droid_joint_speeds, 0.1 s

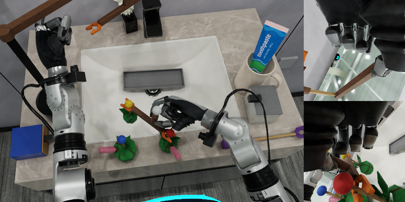R joints -24 -22 11 -6 -4 5 40, 296 8 121, -25 90 -37, -95 -30 -9, 13, tips -7 -85 146, -10 -113 145, 6 -80 107, 19 -83 99, 33 -86 91. L joints -56 17 8 43 -37 -19 -5, 470 178 290, 44 -55 71, 78 62 0, 42, tips -8 65 148, -10 122 145, 7 78 106, 19 80 98, 33 85 91. Camera 76 30 669, 44 -4 -90, -8 -100 0

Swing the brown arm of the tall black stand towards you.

[-0.14, -0.04, -0.07, -0.34, 0.08, 0.47, 0.10, 1.00, 0.000, 0.000, 0.000, 0.000, 0.000, 0.000, 0.000, 0.000, 0.000, 0.000, 0.000, 0.000, 0.000, 0.000, 0.000, 0.00, 0.00, 0.00, 0.00, 0.00, 0.00, 0.00, 0.46, 0.000, 0.000, 0.000, 0.000, 0.000, 0.000, 0.000, 0.000, 0.000, 0.000, 0.000, 0.000, 0.000, 0.000, 0.000]
